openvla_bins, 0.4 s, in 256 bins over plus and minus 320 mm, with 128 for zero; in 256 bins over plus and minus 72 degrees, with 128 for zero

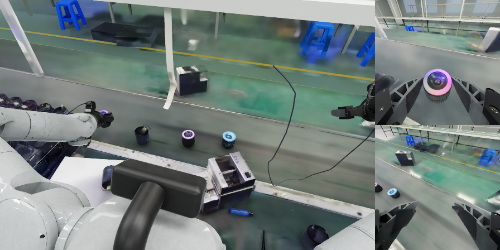R 537 -45 768, -17 -4 98, 97 -15 17, 78. L -387 -44 1019, -4 -23 97, 100 -3 3, 58. Camera 774, 0 -73 -68

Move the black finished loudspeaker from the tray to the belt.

128 128 128 128 128 128 255 131 134 133 127 133 133 55
